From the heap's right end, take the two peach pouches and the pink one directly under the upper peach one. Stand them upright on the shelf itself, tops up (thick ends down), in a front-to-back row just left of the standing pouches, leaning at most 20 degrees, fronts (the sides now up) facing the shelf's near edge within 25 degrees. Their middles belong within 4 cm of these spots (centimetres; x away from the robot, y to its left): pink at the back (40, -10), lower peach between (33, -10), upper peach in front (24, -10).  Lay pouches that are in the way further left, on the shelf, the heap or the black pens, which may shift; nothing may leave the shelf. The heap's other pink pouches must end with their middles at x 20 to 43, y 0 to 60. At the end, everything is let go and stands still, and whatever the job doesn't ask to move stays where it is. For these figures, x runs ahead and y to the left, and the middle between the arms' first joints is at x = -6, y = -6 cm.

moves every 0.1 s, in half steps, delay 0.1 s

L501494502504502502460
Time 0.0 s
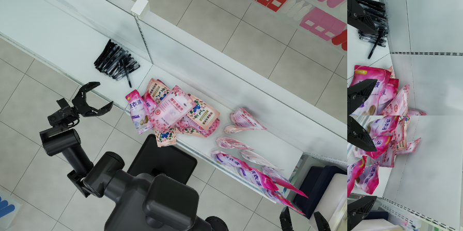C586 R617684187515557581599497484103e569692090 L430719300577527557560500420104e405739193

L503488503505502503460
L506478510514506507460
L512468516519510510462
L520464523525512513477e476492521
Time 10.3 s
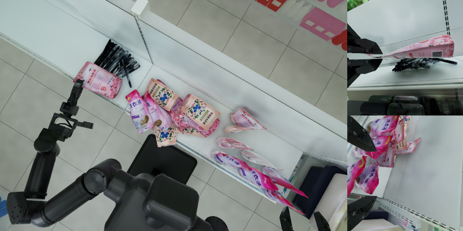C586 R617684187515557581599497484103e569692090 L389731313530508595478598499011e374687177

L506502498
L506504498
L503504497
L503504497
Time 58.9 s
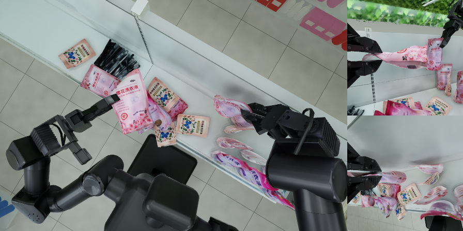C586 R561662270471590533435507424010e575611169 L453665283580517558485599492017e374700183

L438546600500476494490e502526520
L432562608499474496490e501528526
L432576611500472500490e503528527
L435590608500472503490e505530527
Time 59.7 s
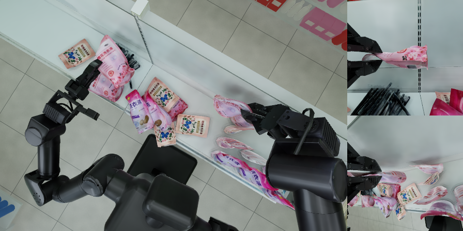C586 R561662270471590533435507424010e575611169 L425696325551517584485598489017e376710193

L478608557498486513490e507522523
L487594543499492514490e506518522
L494578532499496514490e506514519
L499556523501496510490e503510513
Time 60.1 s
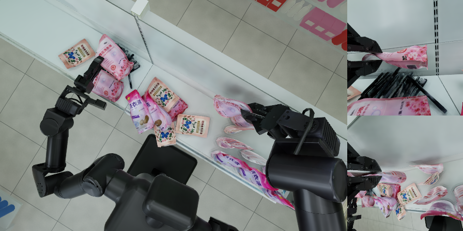C586 R561662270471590533435507424010e575611169 L419717336541523588476596486017e377714197

L503532513e502506509
L507512502e501504504
L506502500
L504500499
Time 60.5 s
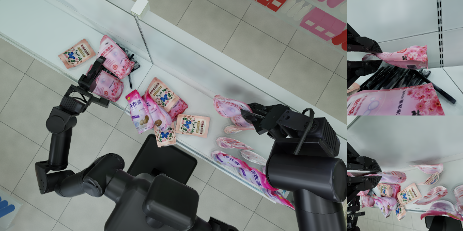C586 R561662270471590533435507424010e575611169 L419723339539523589474596486017e377716198

L504500499
L504500499
L504498499
L504498499
L504498499
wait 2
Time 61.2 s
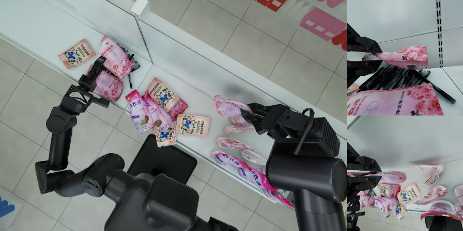C586 R561662270471590533435507424010e575611169 L419723339539523589474596486017e377716199

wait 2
L500510500498500501490
L500518500
L500522500
L500522500
L499524498498500501490
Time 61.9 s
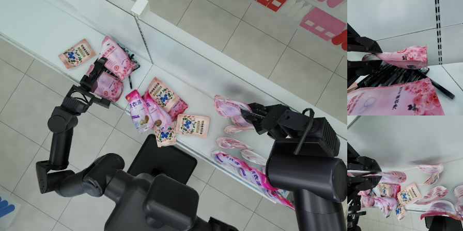C586 R561662270471590533435507424010e575611169 L420726338539524589473595486017e377716199

L497524500
L497514500500500500520
L497508500500500500520
L497504500500500500517
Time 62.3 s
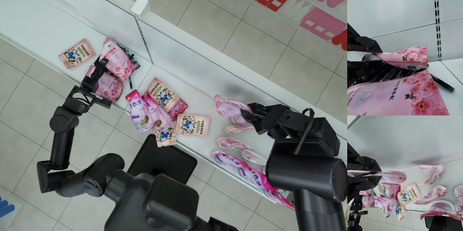C586 R561662270471590533435507424010e575611169 L420729338539524589472595486024e378716198

L497508500498500501507
L494508500
L494508500
L497506500
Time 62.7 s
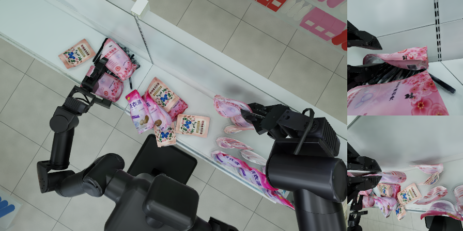C586 R561662270471590533435507424010e575611169 L420729338539524589472595486035e378716198

L497504500
L494502490
L490502480
L487500474
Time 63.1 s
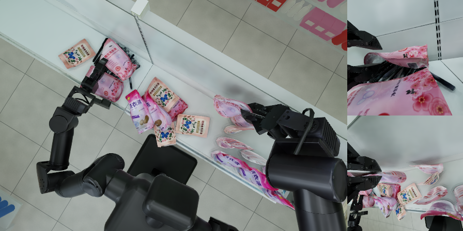C586 R561662270471590533435507424010e575611169 L419730337539525589472595486035e378716197

L489500472
L487498474
L487498474
L493488480
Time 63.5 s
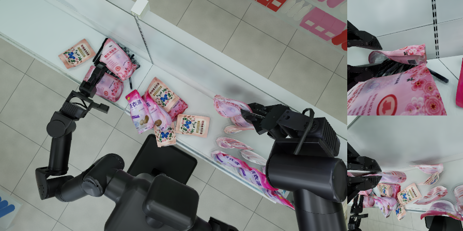C586 R561662270471590533435507424010e575611169 L417730332539525589472595486035e378715192

L498480489
L509458486
L520442483
L540428478495500497500
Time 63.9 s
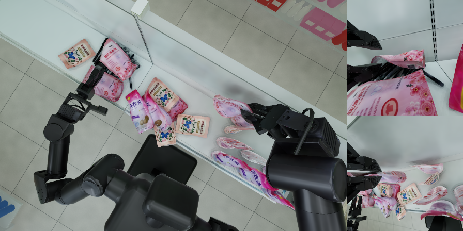C586 R561662270471590533435507424010e575611169 L417724329539525588472595485035e378713190

L551424476490500495500
L565422477481504490540
L569426479471504485540
L575424482471504485540
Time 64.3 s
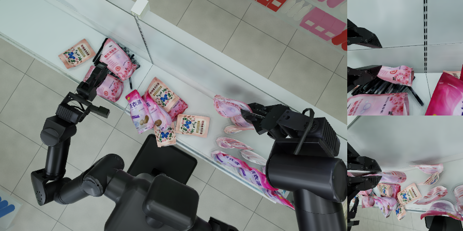C586 R561662270471590533435507424010e575611169 L427711325541534585479594472054e377712192

L579426481471506485540
L583426483470506487529
L585426484470506487518
L589426483471506485507
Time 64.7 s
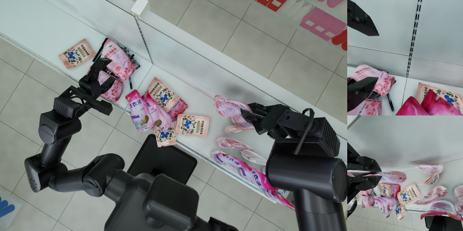C586 R561662270471590533435507424010e575611169 L441699321547550573489585449100e372707209

L586426483471506485500
L573436486478506487500
L559446491484504490500
L530470495492502497500
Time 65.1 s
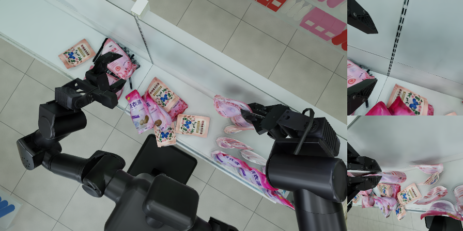C586 R561662270471590533435507424010e575611169 L456688318554559560496573432104e370698232

L511484498
L500496500
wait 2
L504498499e501500502
L513498499499504498500e500494506
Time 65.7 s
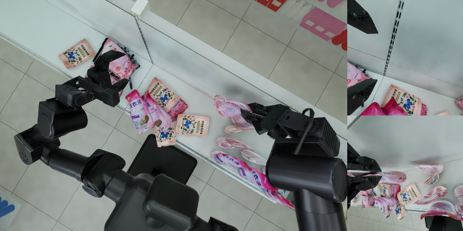C586 R561662270471590533435507424010e575611169 L459685318555560559496572431104e370694238

L528500499497508497500e501486513
L541504498497508497500e502476520
L555508496495510497500e503466527
L567512491492512497500e505458536
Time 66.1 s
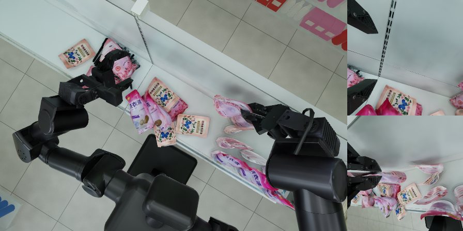C586 R561662270471590533435507424010e575611169 L465684317559559555494571430104e371691241

L574514490490514498500e510454542
L583518485489514496500e514448546
L589524480486514496500e520444549
L591532473483512499500e525440553
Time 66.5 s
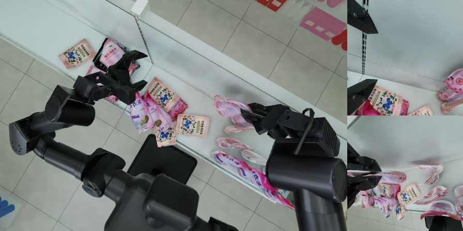C586 R561662270471590533435507424010e575611169 L481686315566560545490567426104e373682249

L593540469482510500500e533438556
L592546462481510503500e540438558
L588554457480508504500e547440557
L584560453478504506500e556442557
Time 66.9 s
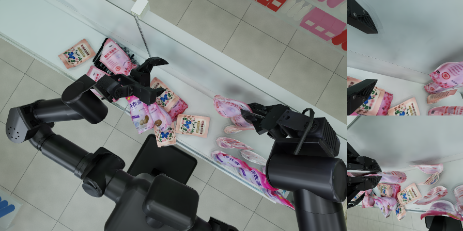C586 R561662270471590533435507424010e575611169 L500694308570564533486557419104e380670260

L576568447477502510500e562442555
L569572442478500511500e569446554
L559578440478498514500e575452549
L548582436479498519500e581456546
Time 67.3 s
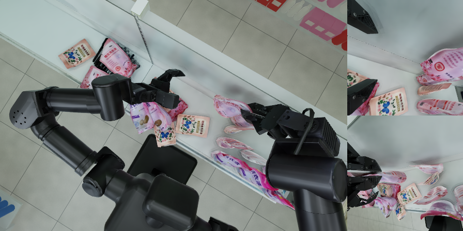C586 R561662270471590533435507424010e575611169 L515706297567571522484542411104e392659270

L538582434482496522500e585462542
L528582432484496522500e586468537
L517580432486496523500e586472531
L507576432487494525500e585478527
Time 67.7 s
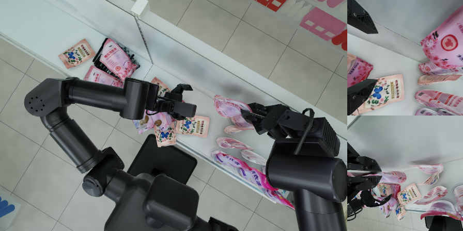C586 R561662270471590533435507424010e575611169 L522721284556582514483528406104e408651278

L500568436491494526500e586482522
L494564439494496527500e582486518
L489556443496498525500e576490513
L486550448496498522500e567494510
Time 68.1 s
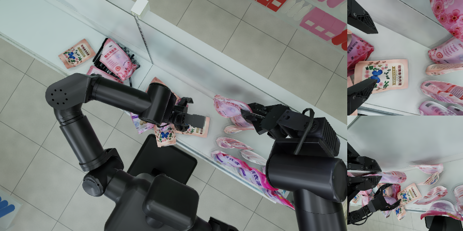C586 R561662270471590533435507424010e575611169 L522734271540591511483520403104e424648282

L484542455497498521500e559498507
L485534462497500518500e551500503
L486526469498500515500e541500501
L487520479499500511500e530500500
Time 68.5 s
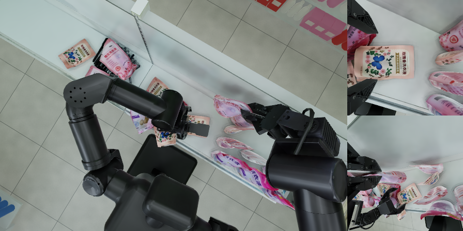C586 R561662270471590533435507424010e575611169 L519741263528596510482515403104e436647284

L492514488501500507500e517502501
L495508494e507502502
L496504498
hold
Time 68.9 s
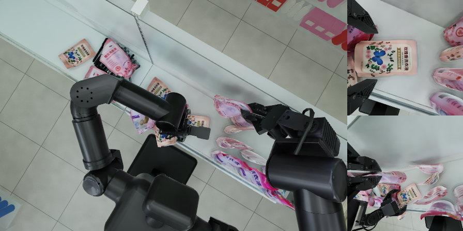C586 R561662270471590533435507424010e575611169 L518743261524597510482515403104e439647284

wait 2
L497508497504498499500
L496516495510494496500
L492524494504496499500
L490530495
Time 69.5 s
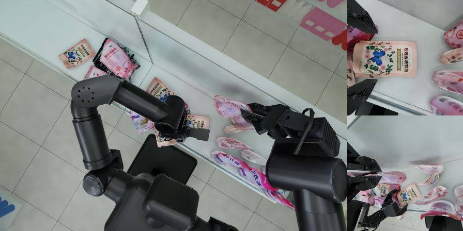C586 R561662270471590533435507424010e575611169 L518745261525596515485519403104e439648284

L494530500
L493530498
L497524503496500501500
L498516507493500501500
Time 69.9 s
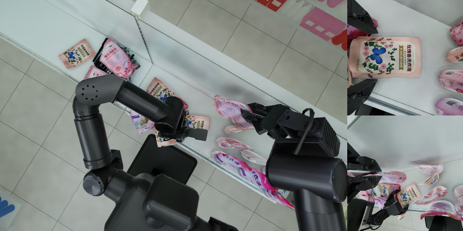C586 R561662270471590533435507424010e575611169 L517750261525596514484518403104e440651285

L498512507489500502500
L498512501484498503500
L503510500483498502500
L503510500483498502500
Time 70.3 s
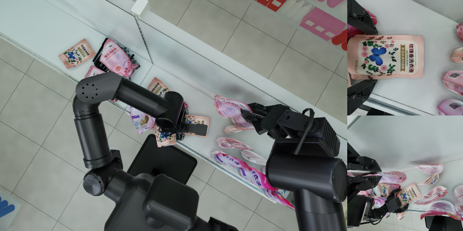C586 R561662270471590533435507424010e575611169 L517753261523597505484509402104e438653286

L500506500490498501460
L501500502499498498460
L500500503502500499460
L501502504500500500460
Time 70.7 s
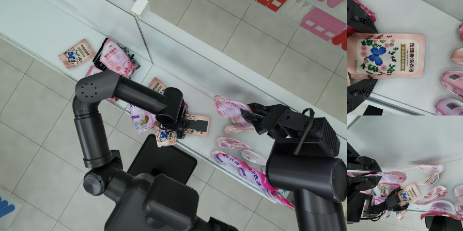C586 R561662270471590533435507424010e575611169 L517753261523597500485503401099e437655286

L501502504501500502460
hold
L500492503
L498484501
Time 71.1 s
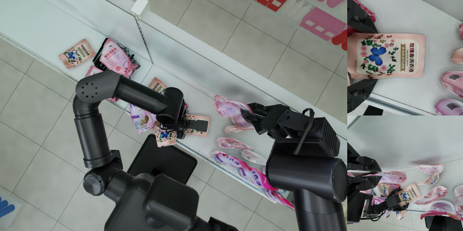C586 R561662270471590533435507424010e575611169 L517753261522598500485503401099e437655286

L497464500
L497448497
L499430496500500482490
L502420493498498467490
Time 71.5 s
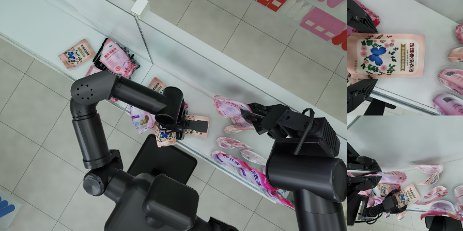C586 R561662270471590533435507424010e575611169 L516746260523597499485503401099e434652285

L498416489495494461490
L498416486497494460490
L497430487498496467490
L498444489497498473490
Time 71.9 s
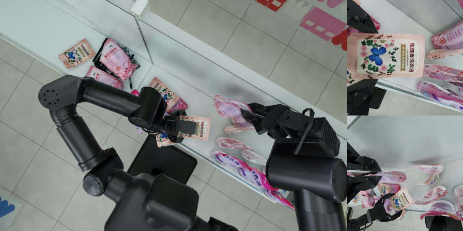C586 R561662270471590533435507424010e575611169 L515731257546589497488503401099e414654281

L502468496500498484490
L501486502500498494490
L503494500
L503496500
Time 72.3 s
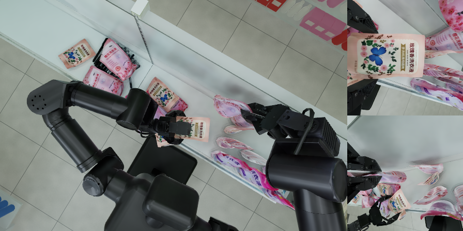C586 R561662270471590533435507424010e575611169 L515726256553585497490503401099e405656279

L503496500
L503496500
L501496502
hold
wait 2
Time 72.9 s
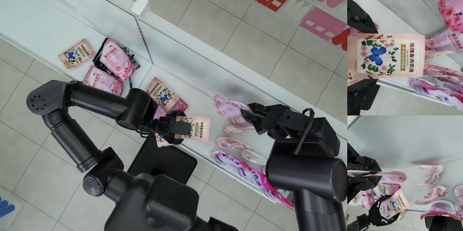C586 R561662270471590533435507424010e576611169 L515726256554584497490503401099e405656278

hold
R498516501e510508505
R494558508496498501491e532524515
R484610509493494504491e558550532
R477646507493492504491e576574537
R475654498494492502491e583592534
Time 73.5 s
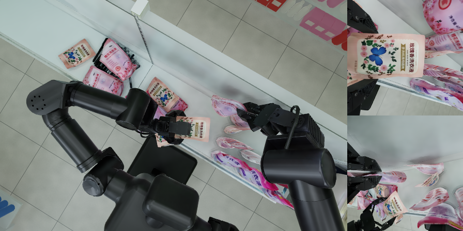C586 R561676272471590532436506424010e582617172 L515726256554584497490503401099e405656278

R475642493498492501491e579600526
R481620490504494502491e569596514
R486588491506498500491e552580505
R491552492e531552502
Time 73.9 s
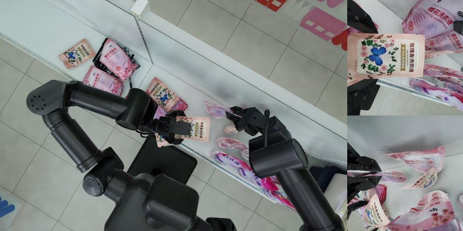C586 R559702271471590532438508422010e596634176 L515726256554584497490503401099e405656278

R490520495e513524502
R494502500
R497498503
hold
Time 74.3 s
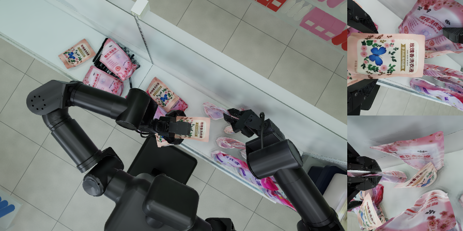C586 R558706270471590533438508422010e600640176 L515726256554584497490503401099e405656278

hold
hold
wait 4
R499512498
R499524498
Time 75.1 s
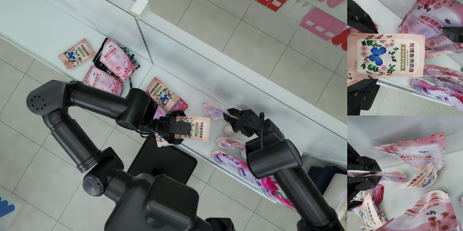C586 R558706271471590533438509422010e600640177 L515726256554584497490503401099e405656278

R497532497501500502491
R499522498
R500518497
R500518497
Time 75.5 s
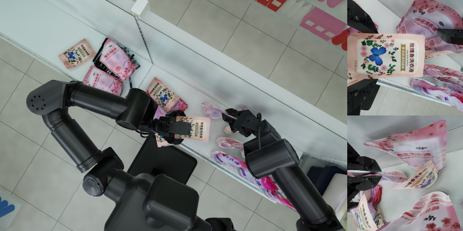C586 R558710271471589534438510422010e601642177 L515726256554584497490503401099e405656278

R502514496499500498525
R502510496499500498525
R503508495497500500521
R502508493497500500509
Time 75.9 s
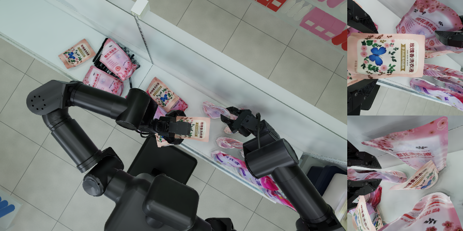C586 R557711271471589535438510422029e601643177 L515726256554584497490503401099e405656278

R503508495
R503508495
R503508495
R502506496
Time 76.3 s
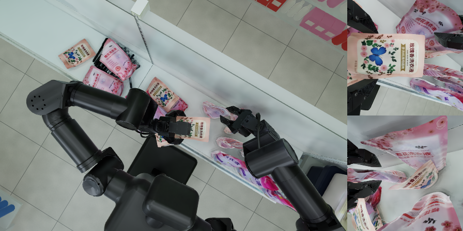C586 R558712271471589534438510422034e601643177 L515726256554584497490503401099e405656278

R502498496
R505494496
R508484493
R509476492
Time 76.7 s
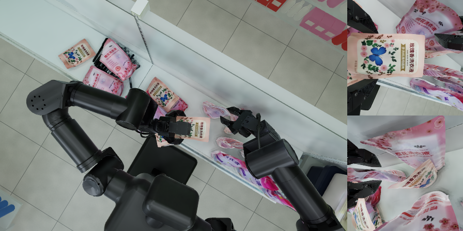C586 R558711270471590534438509422034e601642176 L515726256554584497490503401099e405656278

R512468489
R514462488
R514458488
R512458489
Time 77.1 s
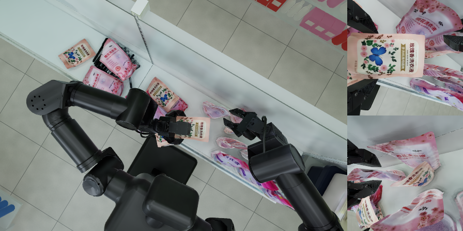C586 R560705268471590533438509422034e601640173 L515726256554584497490503401099e405656278

R506458489498508504500
R502458490495518510500
R488458495491526514500
R478460496486528515500
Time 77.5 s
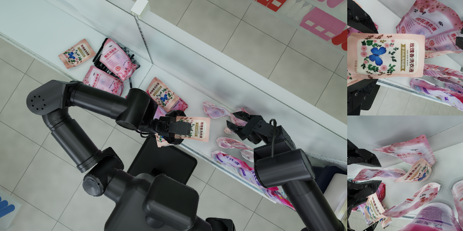C586 R561699264469590532431502428034e600637172 L515726256554584497490503401099e405656278

R472462498486528515500
R470464500488530516500
R467466499488530516500
R470468500486530515500e464452505
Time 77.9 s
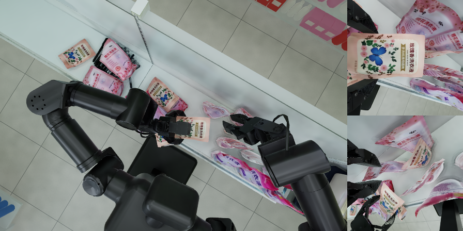C586 R554693262465589529418485445034e595633176 L515726256554584497490503401099e405656278

R475474498486532515511e458446497
R482476500486534512511
R480478499486532512509
R477480499485532513500
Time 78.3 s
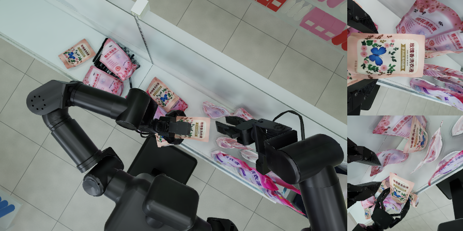C586 R547687261460587527411470466043e588624177 L515726256554584497490503401099e405656278

R477480499485532513500
R480480499485532513500e448452490
R489486499490522506500e460462490
R501494502496514501500
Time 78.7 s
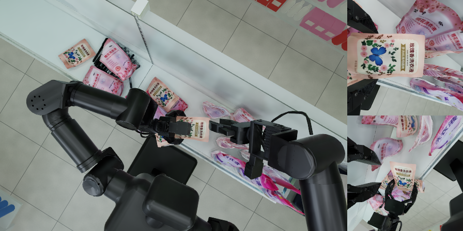C586 R540683260455586526411457489045e581617176 L515726256554584497490503401099e405656278

R498496501497510503500
R497498500497508503500
R494496500496508501500
hold
